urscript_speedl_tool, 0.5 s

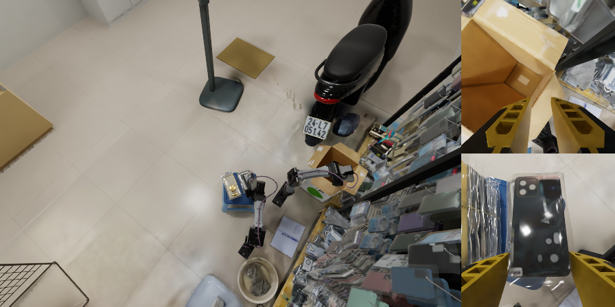R 167 1647 465, -14 85 51, 96 -1 29, 80. L 737 1495 478, 48 88 -5, -9 -1 -100, 28. Camera 1801, 0 91 42, 100 0 0

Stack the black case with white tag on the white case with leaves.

speedl(in_tool([-0.030, -0.001, 0.037, 0.01, -0.01, 0.01]), a=5) # right
rq_move(69) # right
speedl(in_tool([0.000, 0.000, 0.000, 0.00, 0.00, 0.00]), a=5) # left
rq_move(179) # left
